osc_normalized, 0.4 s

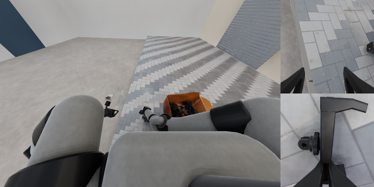R 436 -36 35, -4 -6 -100, 82 -57 0, 6. L 481 302 154, 60 -52 -60, -40 -85 34, 56. Base. Camera 64 59 840, 69 -1 -72, 0 -100 0

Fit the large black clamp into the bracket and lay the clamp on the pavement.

[-0.002, 0.001, -0.056, 0.000, 0.000, 0.000, 1.00, 0.001, 0.013, -0.015, 0.003, -0.002, 0.000, -0.25, 0.000, 0.000, 0.000]
